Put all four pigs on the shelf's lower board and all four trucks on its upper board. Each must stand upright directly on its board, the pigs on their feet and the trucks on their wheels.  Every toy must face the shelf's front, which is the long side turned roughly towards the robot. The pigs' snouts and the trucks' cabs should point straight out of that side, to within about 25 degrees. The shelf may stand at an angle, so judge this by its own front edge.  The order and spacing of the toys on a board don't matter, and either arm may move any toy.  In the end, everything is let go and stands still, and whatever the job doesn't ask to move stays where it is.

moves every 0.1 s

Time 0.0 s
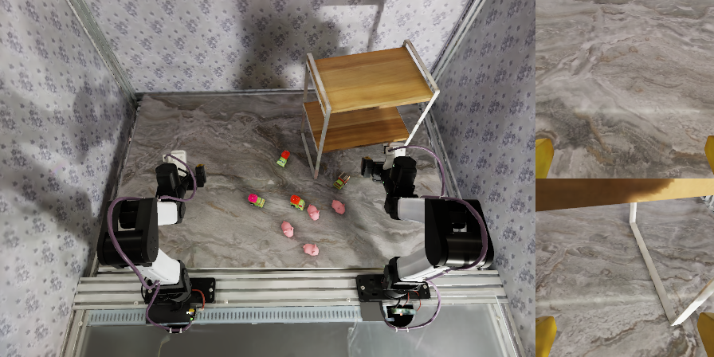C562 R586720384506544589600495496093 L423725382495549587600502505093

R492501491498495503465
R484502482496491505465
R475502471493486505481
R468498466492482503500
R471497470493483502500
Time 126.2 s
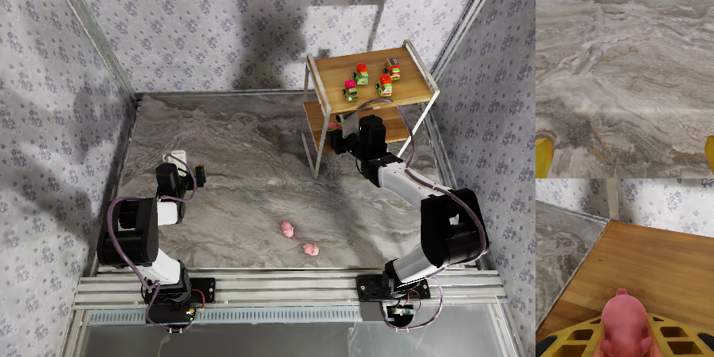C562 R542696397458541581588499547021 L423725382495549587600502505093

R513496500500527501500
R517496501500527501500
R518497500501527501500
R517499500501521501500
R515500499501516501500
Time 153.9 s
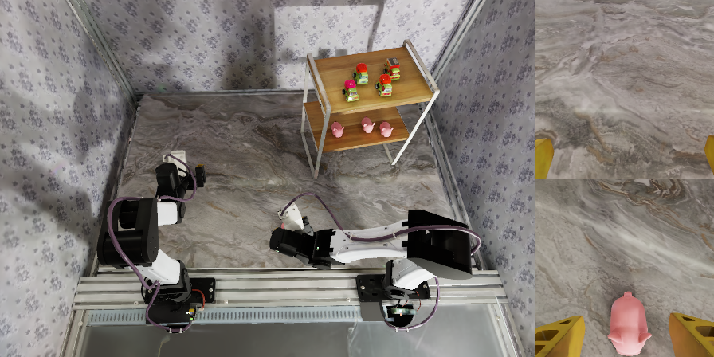C562 R507728330473571565591497542055 L423725382495549587600502505093

R499522500498498502500
R500519501
R500519502
R501520502
R502520502
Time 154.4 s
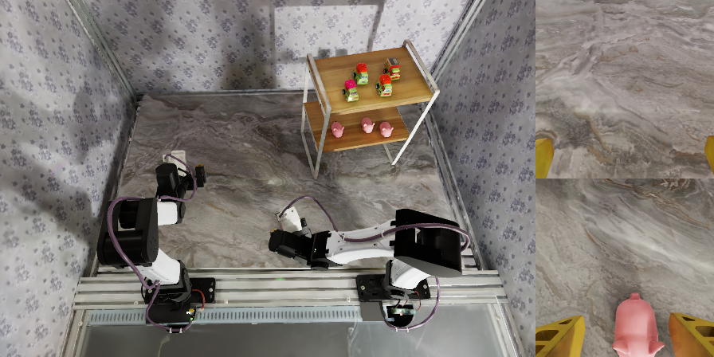C562 R505732330471570565591498542055 L423725382495549587600502505093

R503520503
R503517502498498500500
R504515500498498499500
R504513499498498499500
R504512499498498499500
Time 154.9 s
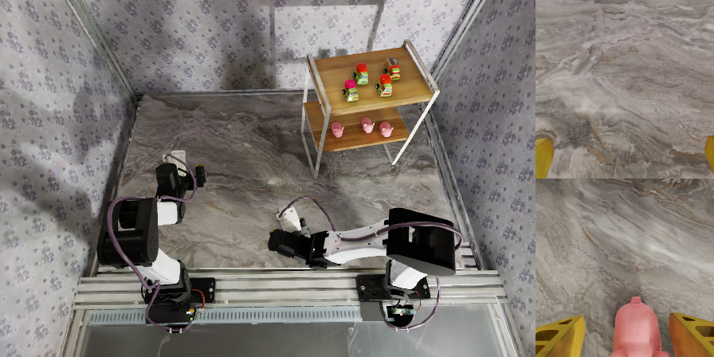C562 R505734331472570565591498541055 L423725382495549587600502505093

R505512499498498499500
R505512499498498499500
R504510499497498499500
R502507500
R500503500
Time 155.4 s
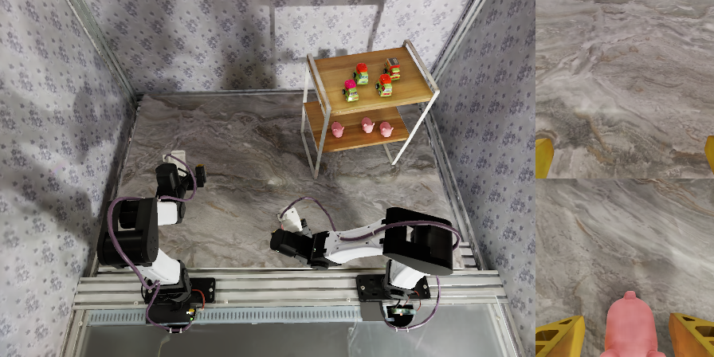C562 R506736331472572564591498542055 L423725382495549587600502505093

hold
hold
hold
hold
hold
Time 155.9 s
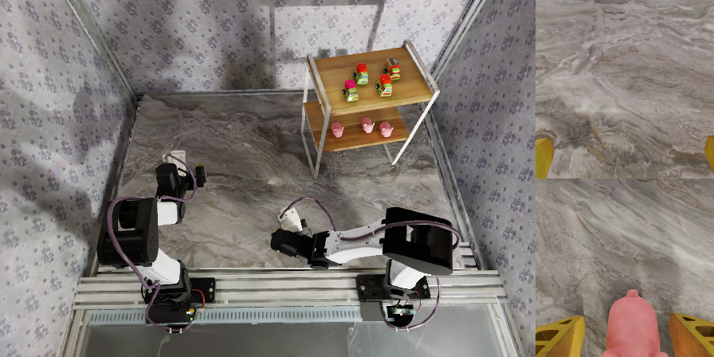C562 R506737331471572563590499543055 L423725382495549587600502505093

R501500500501500500460
R501500500501500500460
R500499500500500500464
R499499500500500500479
R499498500501500500480
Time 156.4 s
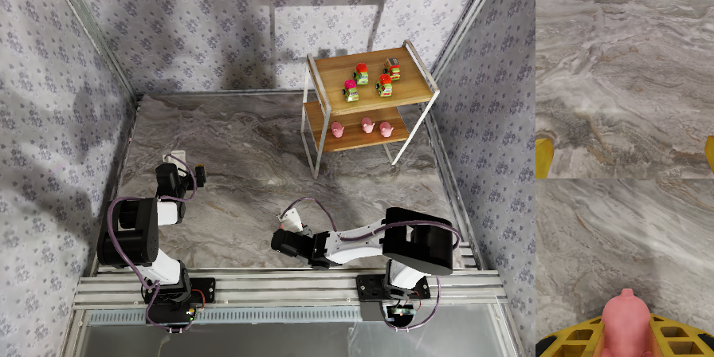C562 R506737331471572563590499543021 L423725382495549587600502505093

R500499500500500500480
R500490501
R501481501
R507466505501501500490
R511451510502502502490
R521442519504504503490
R530441526506505503490
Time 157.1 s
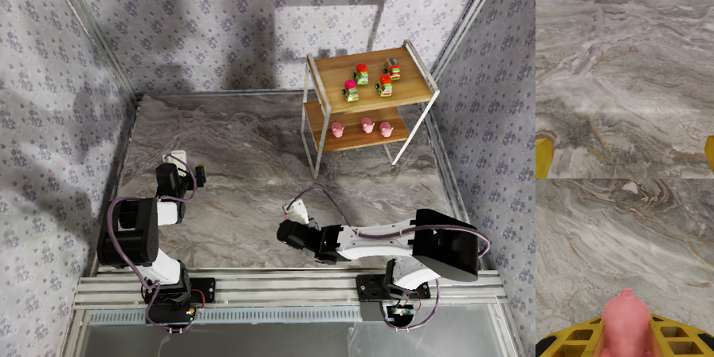C562 R511725335471569566592500540021 L423725382495549587600502505093

R541449529506505501490
R546455530506504500490
R544466525505503499490
R541476520504501498490
R536483515502500497490
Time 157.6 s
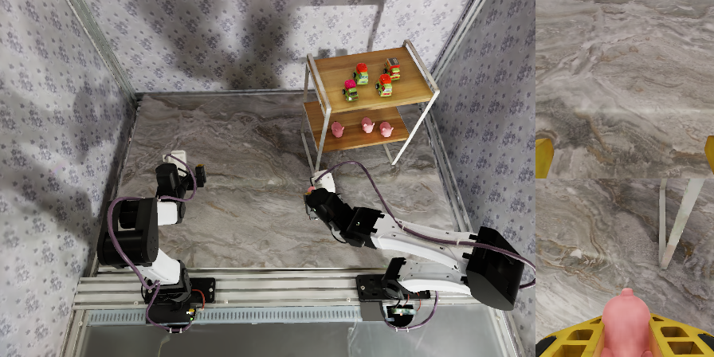C562 R528708349476561575596501529021 L423725382495549587600502505093

R534484515502499497490
R532481516503499499490
R531479516504499500490
R530479515504499500490
R528479515504499501490
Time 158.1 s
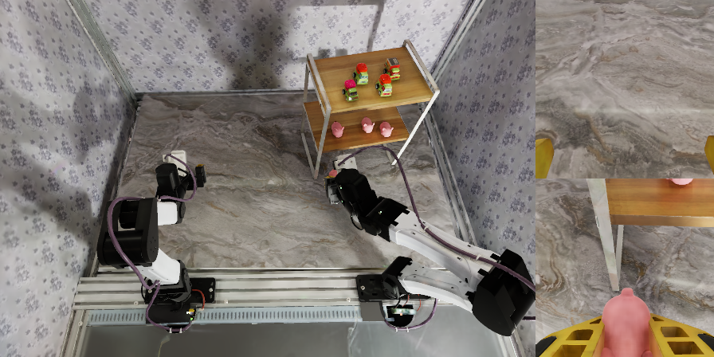C562 R543702358482557580597499523021 L423725382495549587600502505093

R527478516504499501490
R526474518505498502490
R522471518506498503490
R516467517508497504490
R508463515509496504490
